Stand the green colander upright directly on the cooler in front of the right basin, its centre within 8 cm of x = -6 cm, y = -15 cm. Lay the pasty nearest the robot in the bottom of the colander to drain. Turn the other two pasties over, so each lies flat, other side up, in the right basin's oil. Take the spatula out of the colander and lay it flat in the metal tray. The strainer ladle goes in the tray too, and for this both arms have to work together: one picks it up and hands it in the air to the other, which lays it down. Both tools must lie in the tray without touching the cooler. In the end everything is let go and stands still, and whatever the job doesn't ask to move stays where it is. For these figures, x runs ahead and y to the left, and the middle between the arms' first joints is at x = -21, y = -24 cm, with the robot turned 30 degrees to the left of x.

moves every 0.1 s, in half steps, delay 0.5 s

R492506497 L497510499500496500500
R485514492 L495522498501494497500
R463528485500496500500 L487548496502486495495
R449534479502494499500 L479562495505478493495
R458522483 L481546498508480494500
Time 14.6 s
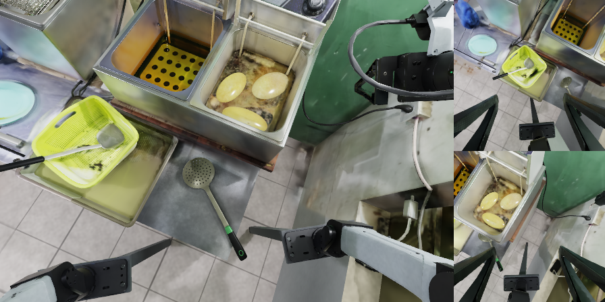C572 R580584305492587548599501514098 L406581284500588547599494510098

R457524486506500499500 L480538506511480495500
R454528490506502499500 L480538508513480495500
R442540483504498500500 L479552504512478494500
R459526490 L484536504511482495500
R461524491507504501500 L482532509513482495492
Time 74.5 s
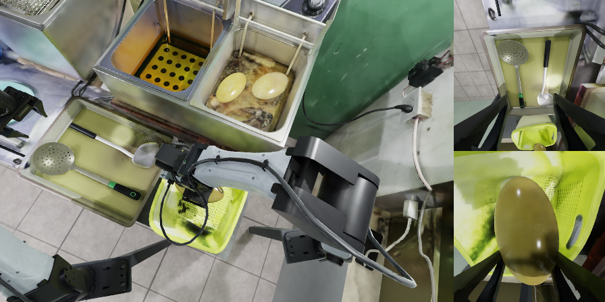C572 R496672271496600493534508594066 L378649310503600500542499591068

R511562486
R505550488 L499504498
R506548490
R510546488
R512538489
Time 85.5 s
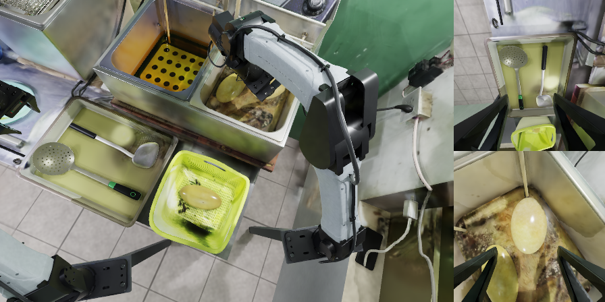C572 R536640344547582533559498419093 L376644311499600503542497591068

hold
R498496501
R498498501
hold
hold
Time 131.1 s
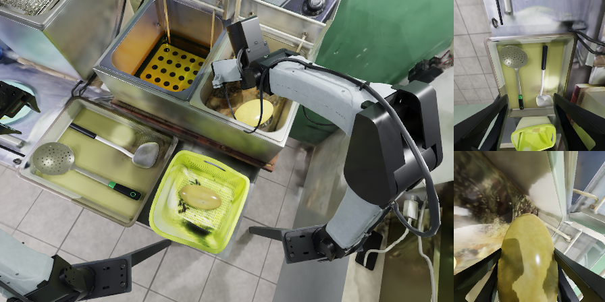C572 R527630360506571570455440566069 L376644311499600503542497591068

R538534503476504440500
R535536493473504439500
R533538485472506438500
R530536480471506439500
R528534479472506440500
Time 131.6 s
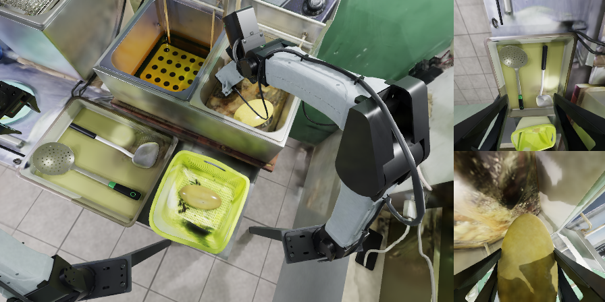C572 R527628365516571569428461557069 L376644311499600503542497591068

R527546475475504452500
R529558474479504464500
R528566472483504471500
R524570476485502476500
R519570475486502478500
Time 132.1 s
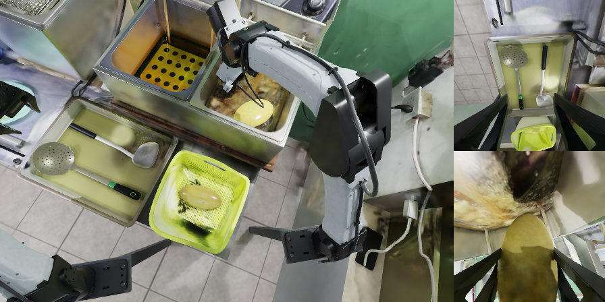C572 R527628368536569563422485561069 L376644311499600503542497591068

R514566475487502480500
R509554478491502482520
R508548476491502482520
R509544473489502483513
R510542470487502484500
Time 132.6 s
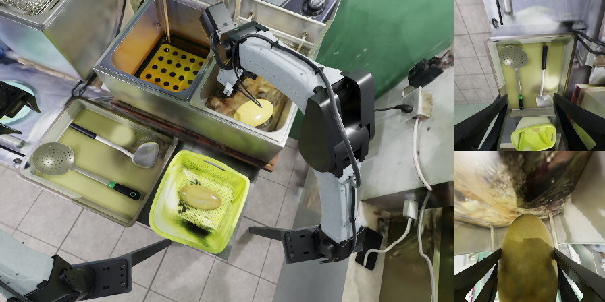C572 R528632366542569559422495562069 L376644311499600503542497591068

R509534466487502484500
R513524464486504482500
R516518465483504484500
R515512468478502489500
R513490473471502497500
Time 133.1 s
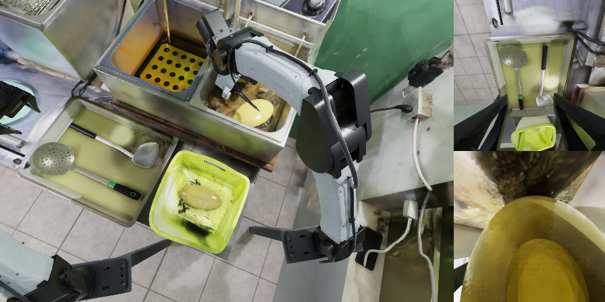C572 R526633365542568561421494561089 L376644311499600503542497591068

R513478473464500505500
R516472460455500509500
R527486443446500510500
R536522443448500500500
R533554447453500492500
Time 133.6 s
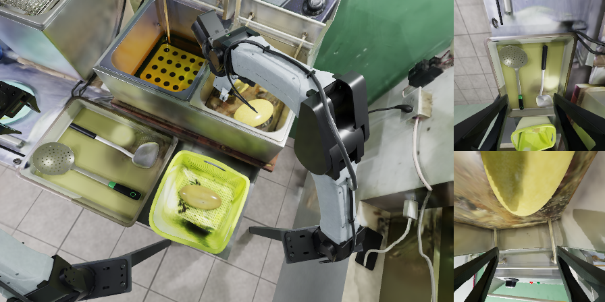C572 R525630363542569559421496562089 L376644311499600503542497591068

R525576453460500487500
R519572463468500485500
R518566473475500486500
R518562477477502485500
R517556480480502488500
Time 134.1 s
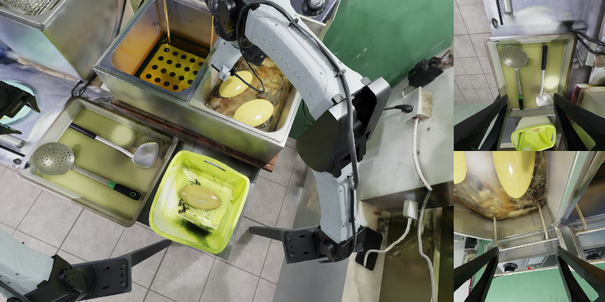C572 R524614362531579554421489561089 L376644311499600503542497591068

R514538484484502490500
R509514491493500495500
R505498497
R503492501
R503492501
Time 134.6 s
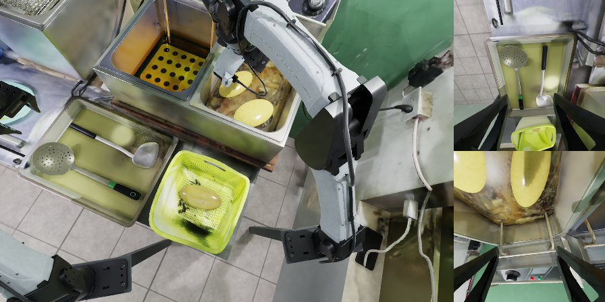C572 R525622359534583544421500561089 L376644311499600503542497591068

R503494501
R501494502
R501492502
R499490503
R499490503
R499490503
R499490503
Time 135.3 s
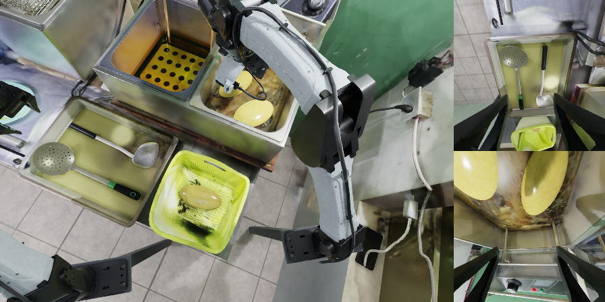C572 R527625357536584540421505561089 L376644311499600503542497591068

R499490503
R501492502
R501492502
R500492500
R500492500
R500492500
R500496500
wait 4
R497494490
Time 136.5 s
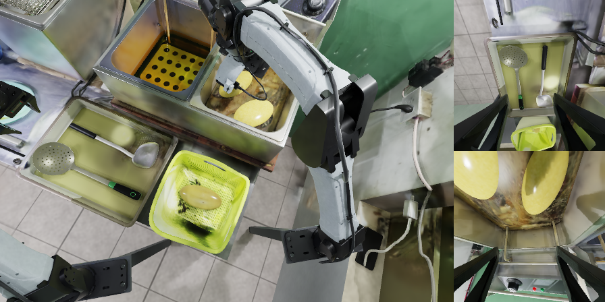C572 R527624357536584541421504562089 L376644311499600503542497591068

R496488479
R490476454
R484466434
R480468439
R478472439
R485482445
R492492446495504498500
R493494452495504498500
R492496459
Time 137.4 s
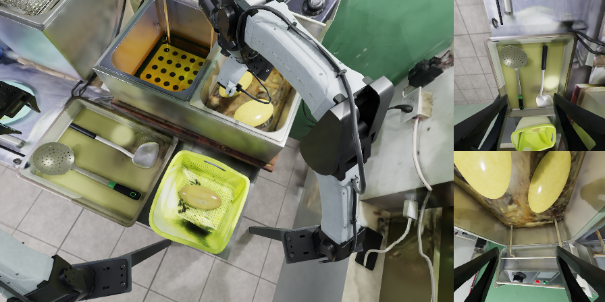C572 R526618351536583542421503561089 L376644311499600503542497591068

R495498464
R497504472
R496504475
R496502475
R495502473
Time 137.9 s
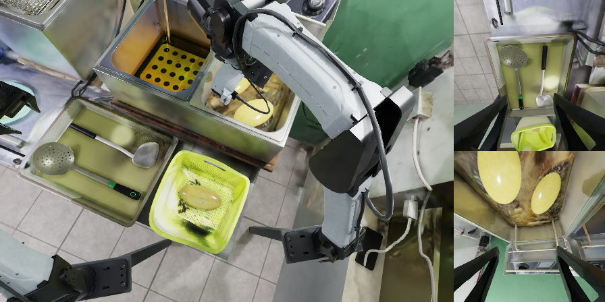C572 R524612343535583543421502561089 L376644311499600503542497591068

R494500471
R495500473
R496504479
R499508485
R498510487
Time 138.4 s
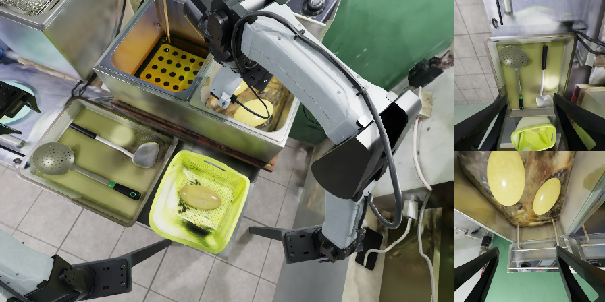C572 R523611340535584542421502561089 L376644311499600503542497591068

R498510487
R497508490
R499508494
R501506497
R500506500
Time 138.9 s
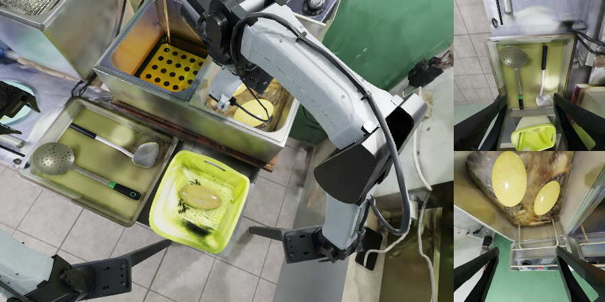C572 R523610337535584542421502562089 L376644311499600503542497591068

hold
hold
hold
hold
hold
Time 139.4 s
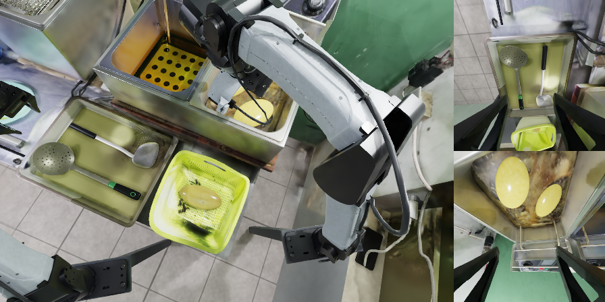C572 R523611336536584541422503562089 L376644311499600503542497591068

hold
hold
hold
hold
hold
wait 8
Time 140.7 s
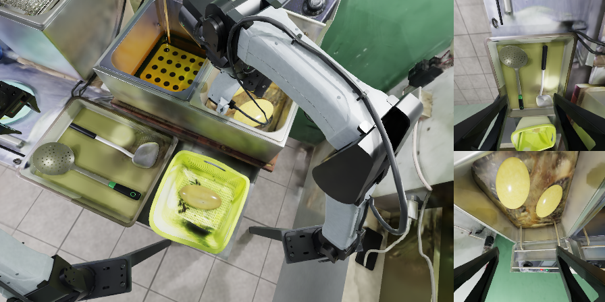C572 R523611336536584541422504562089 L376644311499600503542497591068

done
